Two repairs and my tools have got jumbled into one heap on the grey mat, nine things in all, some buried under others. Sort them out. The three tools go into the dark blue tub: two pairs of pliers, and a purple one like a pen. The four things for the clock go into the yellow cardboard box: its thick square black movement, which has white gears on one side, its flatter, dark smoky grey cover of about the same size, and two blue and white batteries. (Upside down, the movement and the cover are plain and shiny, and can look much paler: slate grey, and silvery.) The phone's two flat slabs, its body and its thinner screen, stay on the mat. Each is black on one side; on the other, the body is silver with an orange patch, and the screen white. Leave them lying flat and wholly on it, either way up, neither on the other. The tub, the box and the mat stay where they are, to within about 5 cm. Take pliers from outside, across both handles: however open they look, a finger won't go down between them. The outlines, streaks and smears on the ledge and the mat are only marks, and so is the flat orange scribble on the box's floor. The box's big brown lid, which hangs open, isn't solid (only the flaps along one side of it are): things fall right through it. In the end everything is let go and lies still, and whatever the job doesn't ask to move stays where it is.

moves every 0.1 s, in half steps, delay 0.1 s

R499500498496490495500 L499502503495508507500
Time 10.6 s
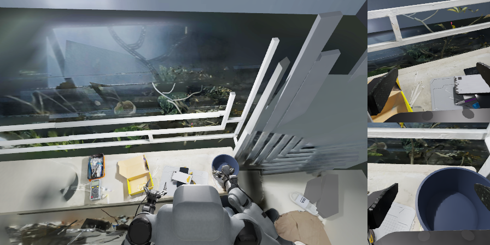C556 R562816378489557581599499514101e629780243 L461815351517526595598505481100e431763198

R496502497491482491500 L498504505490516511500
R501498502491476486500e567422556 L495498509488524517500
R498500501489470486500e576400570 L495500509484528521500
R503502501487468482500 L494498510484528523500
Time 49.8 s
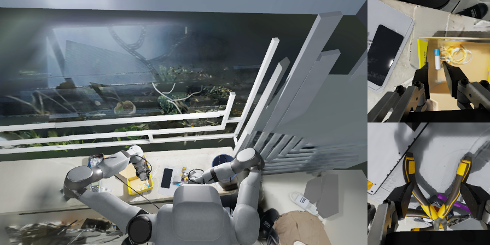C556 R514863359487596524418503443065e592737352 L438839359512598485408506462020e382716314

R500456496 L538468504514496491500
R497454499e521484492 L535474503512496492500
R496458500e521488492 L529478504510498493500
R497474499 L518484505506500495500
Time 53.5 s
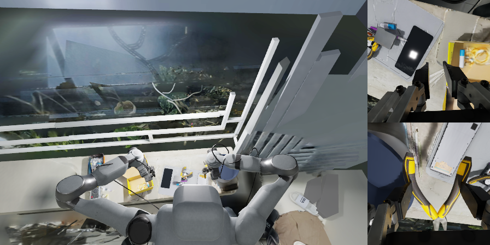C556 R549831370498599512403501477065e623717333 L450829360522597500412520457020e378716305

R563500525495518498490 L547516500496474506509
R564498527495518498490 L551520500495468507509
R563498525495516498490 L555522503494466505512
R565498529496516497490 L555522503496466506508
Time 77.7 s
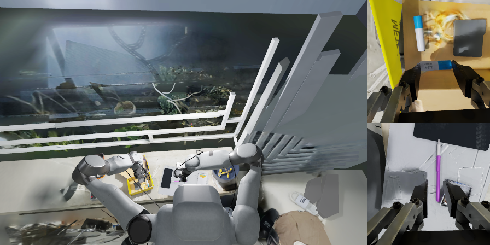C556 R495849360478598500495499600024e588725353 L426859367500600500407500464043e392711328

R494506512500506500500 L501518502
R493506508500506500500e471478505 L501516502
R494506505e465466506 L501510502
R503502510 L498506501
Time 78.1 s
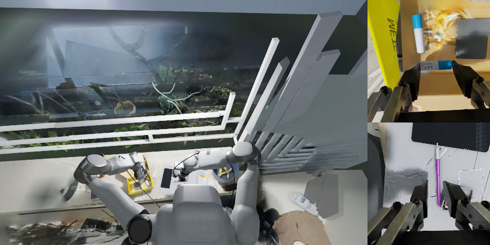C556 R493850360478598499498500600024e583721355 L426862367500600500407500464043e393713329

R505502511
R503502505
R501502506
R503502505
R502500504
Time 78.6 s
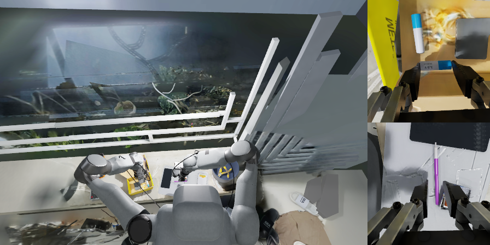C556 R493850361479598500498499600024e581719355 L426862367500600500407500464043e393713329

hold
hold
hold
R499520503499498503500 L500500500500500500514
R499542503498496505500 L500500500500500500509
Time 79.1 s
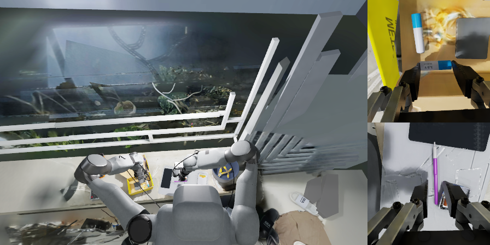C556 R493850362478598501498499600024e581720355 L426862367500600500407500464043e393713329

R502552499 L500500500500500500507
R500548496498498501500e480522505 L500498500
R496538497e480518505 L500476500
R501536497 L500452500
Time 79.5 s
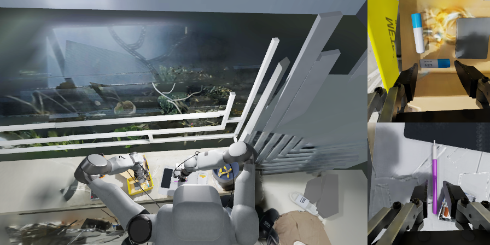C556 R493858362476597499496499600024e579724356 L426862367500600500407500464051e393713329

R499534498 L503442501
R498534496 L504442498
R499522498500500500489 L511444495501500497500
R499510498500500500489 L517444494
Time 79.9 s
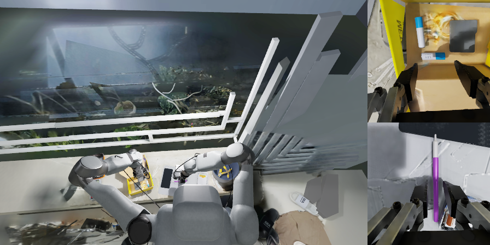C556 R493864362476597499496500600022e577728356 L427851367500600500407500464051e390707324

R497502499500498500480 L529450491500498491500
R499502498500498500485 L535454490500498487500
R501504497498500501493 L538460486500498487500
R501504497498500501494 L543464484498498487500
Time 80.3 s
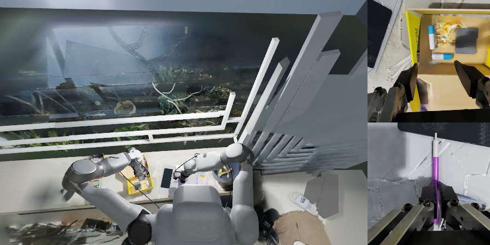C556 R493865362476597500495499600007e577728356 L432842365507600500407506463051e387704317

R501488497500500500494 L547466482498498487500
R503472496 L545466487501498488500
R500452500 L547466486501498488500
R498442501 L549464486500498487500
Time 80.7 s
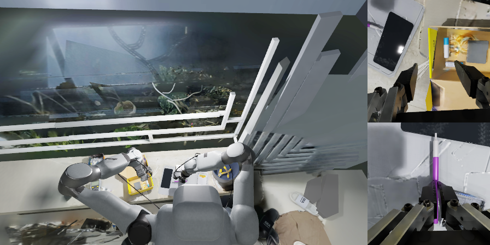C556 R493862362476597499496500600007e578726356 L441836362515599500409514461051e385702313

R497438499 L547464486500498487500
R498440496 L545466487500498487500
R499464498 L529478491501498493500
R499486498 L510490497
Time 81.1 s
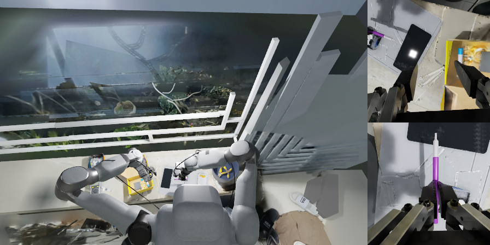C556 R493852362476597500496499600007e581719355 L448830359523597500411521460051e383702309

R500498496 L502496499
hold
hold
hold
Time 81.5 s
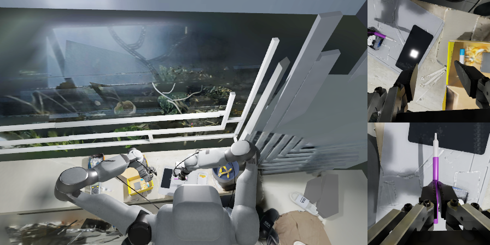C556 R493850362476597500495499600007e581718355 L450829359523597500411521460051e383702308

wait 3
R522480505
R545462510
R536472514
R534472510e509454487
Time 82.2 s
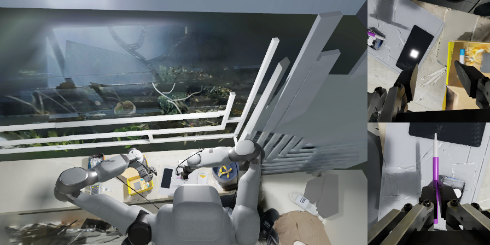C556 R497846363476597499496500600007e585714353 L450829359523597500411522460051e383702308

R546462507e515442481
R558454519
R557460517
R555464513
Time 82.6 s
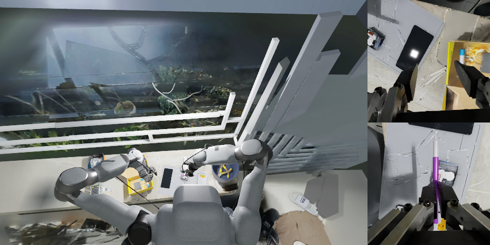C556 R506839365476597499496500600007e589705350 L450829359523597500411522460051e383702308

R558472514501500497494e521456474
R559478516e516456477
R563484516
R566488517
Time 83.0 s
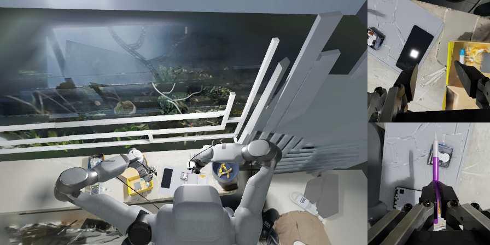C556 R518833368476597499495500600007e596696344 L450829359523597500411522460051e383702308

R563494516
R563498516
R564502518
R566502522
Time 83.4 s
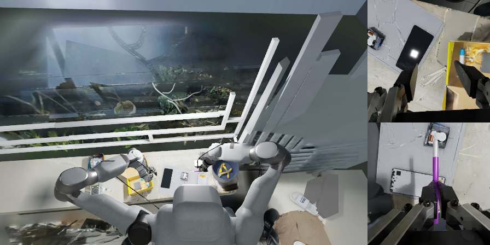C556 R529831370476597499495500600007e602694340 L450829359523597500411522460051e383702308

R566500522 L522508505499508503500
R568500521 L543518510500514504500
R566500522 L555524513501518506500
R566502522501500497494 L554526512502518508500
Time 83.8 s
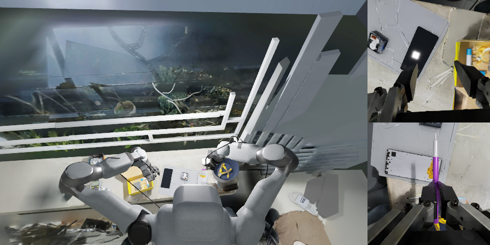C556 R543831373476597499495500600007e609693335 L455830360521598499408520465051e388700316

R566502522 L557524512503518507506
R568500521e536512478 L557524512501518506506
R568500521e538514477 L555526513501518506506
R563500521 L557526517503518505500
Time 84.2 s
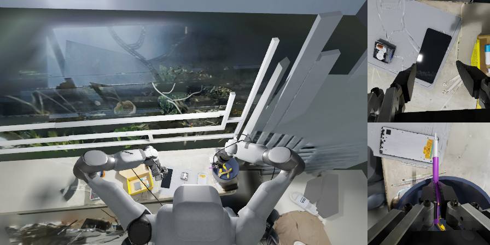C556 R555831376478597499494500600007e613693332 L465834362517599498404516476055e398699329

R564504518 L556526515501518506500
R568504521 L556524515502518508500
R568514521 L559526516503518507505
R566524522501502497494 L562526514503518505505
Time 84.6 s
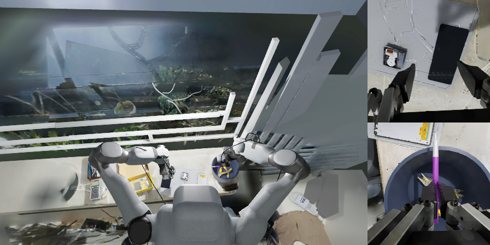C556 R566832379477597499495500600007e619695328 L476839366512599498401511489058e411701341

R550550511 L563528516502520508507
R534566506e510550515 L567528519502520508500
R525570501e510552515 L563524516501518506500
R513542505 L537516511502510504500
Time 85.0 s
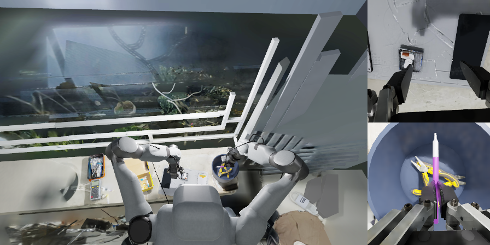C556 R577841381478598499495500600007e621701330 L491844369506600498400506504065e427704351

R506534504 L529512510502508504500
R503534505 L529514508502510504500
R502538499 L535512508502510504500e527528514
R501532502 L526510508500508504500e514530511
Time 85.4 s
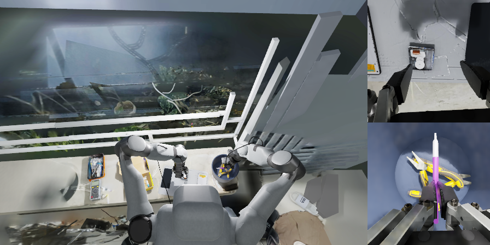C556 R578847382478597499496500600007e621706332 L497846370504600499401504510066e435706354

R502526504 L524510504499506503500
R504522503 L520508506
R504518503 L515508504501504502500
R501518502 L515506504501506502500e500524504
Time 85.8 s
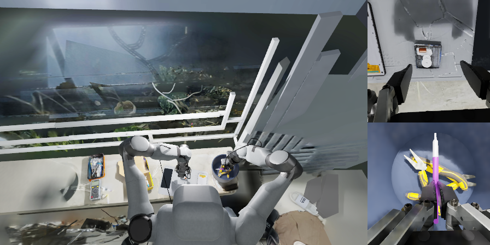C556 R578853382478597499496500600007e620710334 L501847372501600499401501515066e438711356

R501518502 L516506501e498528505
R501518502 L518508500499502498500
R502512504 L510506502
R502506504 L505504502
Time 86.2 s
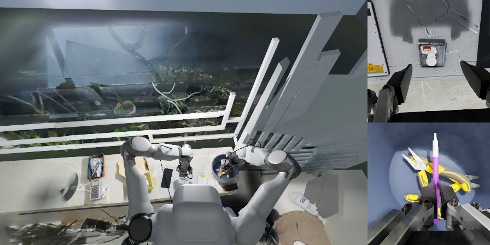C556 R578856381478598499496500600007e619711334 L503848372500600499402501517066e438714357

L503504501
L502504499
L502502499
L502502499
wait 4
R500500500500500500514 L500522500501502502500
R500498500500500500514 L500542500
R500498500500500500511 L498550496
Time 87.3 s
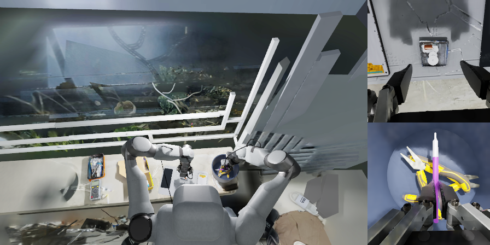C556 R578856382478598499495500600012e619712335 L504851373500600500402500519066e439716358

L496546500e495552504
R500468500 L497538499e489552501
R500438500 L498532496
R499448503 L500518500
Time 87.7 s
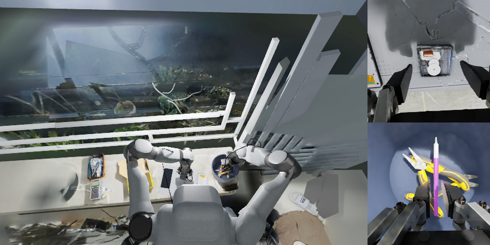C556 R578852382478598499495500600019e620710334 L504859372500600499402500519066e440725358

R493450495500496500500 L499516503
R491440482500494500500 L499520503e496528500
R490436489e519466466 L497520499e495530498
R485452483504482500500e516476472 L498512496501500502491
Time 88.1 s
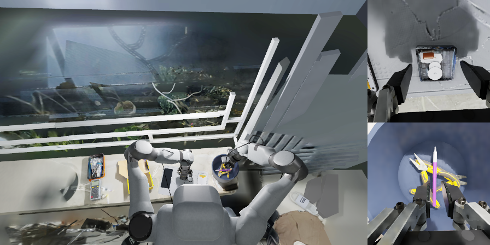C556 R577841381478598500493499600019e621702329 L504863372500600500402500519066e440728359

R476464478507466501500 L498502501501500502491
R467466474508462503500 L500500500500500500460
R469468468509462500500 L498500501500500500460
R468470466509462500500 L498500501500500500460
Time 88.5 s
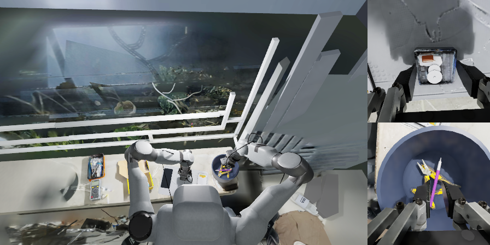C556 R574834378478598500474494596019e623698325 L504864372499600500402499519053e439730358

R466470467508462503500 L498500501500498500460e492510497
R468472466508462503500e508484480 L500486500500498500460e488502497
R468472466509464500500 L500470500
R464470466509464500500 L503452501
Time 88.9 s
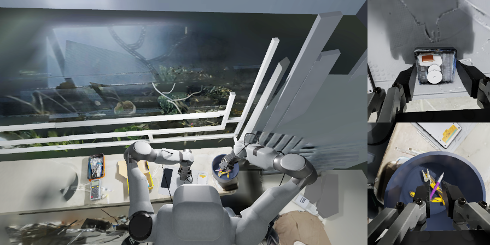C556 R568829373478597501448488585019e623694322 L504864372499600500402499519053e438731358

R465468468510462502500 L502442504
R466470470510462502500 L502448504
R467470469510462502500 L500460504
R471474472507468501500e508492485 L498474501e484496494
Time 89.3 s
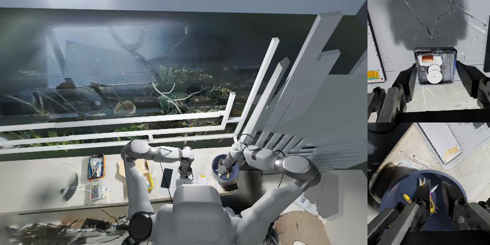C556 R562823366477597501426482564019e624689319 L504853372499600499402499518053e436725357

R476480478505476502500e507498488 L498482501e485504496
R482484482503482501500 L502488499
R487486486503484501500 L501492497
R491492491503490501500 L499494498
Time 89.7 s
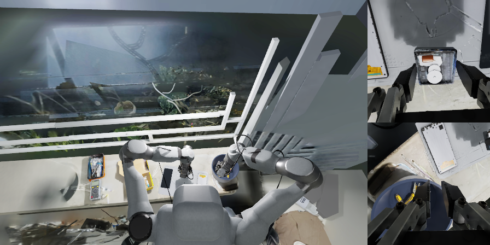C556 R558819363476597501416479550019e624688317 L504850372499600500402499519053e434724357

R491494491503492501500 L498494501
R491492491503490501500 L499494503
R489488490503488501500 L499492503e490508498
R489490490503488501500 L500494500e490510498
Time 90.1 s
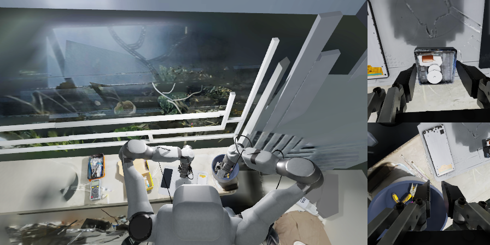C556 R557818361476597501413478544019e624687316 L504850372499600500402499519053e434724357

R492494493503494501500
R496496497 L501502497
hold
hold
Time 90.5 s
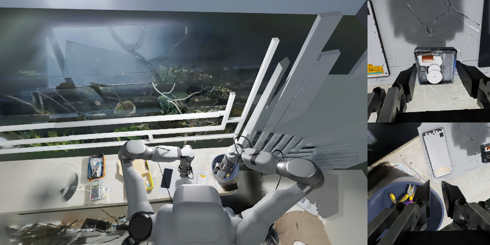C556 R555817360476597501411477540019e624687316 L504849372499600500402499519053e432725356

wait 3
L475496494500496500490
L450490489500492500490
L436486487500488500490
L436486487500488500490
L435486485500490500490
